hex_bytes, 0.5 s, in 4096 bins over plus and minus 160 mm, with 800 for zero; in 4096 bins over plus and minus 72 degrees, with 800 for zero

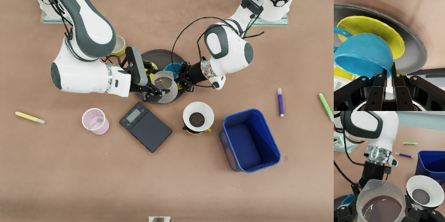R -9 775 369, 79 56 23, 28 0 -96, 74. L 37 973 463, -65 76 6, 12 18 -98, 9. Camera 1038, 0 95 32, 100 0 0

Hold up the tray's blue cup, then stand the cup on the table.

8008008008008008009D26DD7C26547EF7FC7EAFF3
